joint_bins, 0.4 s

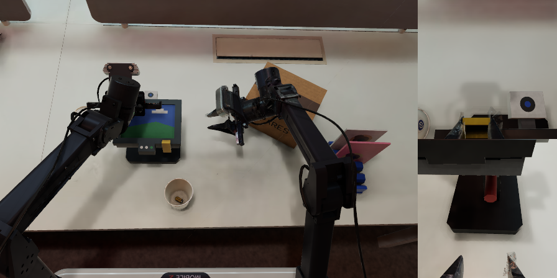R joints 11 126 106 -54 -58 -72, 435 -75 122, -2 87 -50, 100 2 -1, 35. L joints -27 100 89 -32 -21 -17, 480 138 181, 74 -1 -68, -1 -100 0, 20. Camera 8 -11 957, 41 -6 -91, -2 -100 6

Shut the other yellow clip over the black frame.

128 128 128 128 128 128 104 126 120 112 145 125 130 52
